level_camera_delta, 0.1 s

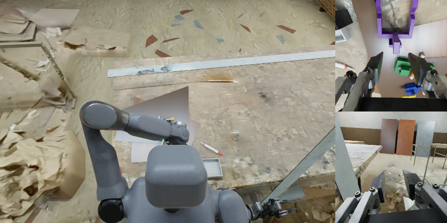R 689 1063 149, 99 0 14, 14 -18 -97, 34. L 69 1009 419, 3 99 14, -98 0 18, 44. Camera 1141, 2 82 57, 100 -2 0

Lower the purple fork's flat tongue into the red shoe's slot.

R500500500500500500501 L498525505499500501493
